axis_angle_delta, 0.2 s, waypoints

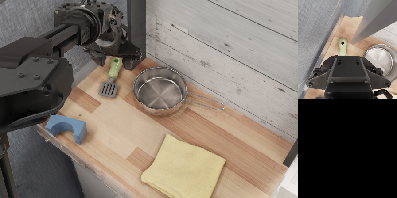R 346 185 71, 29 14 -95, 44 -90 1, 37. Camera 12 -154 596, 47 37 -81, 62 -79 0

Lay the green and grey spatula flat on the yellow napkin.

position: 0.0 0.6 -1.0; rotation: -0.41 0.71 0.57 1.7; gripper: 3.7
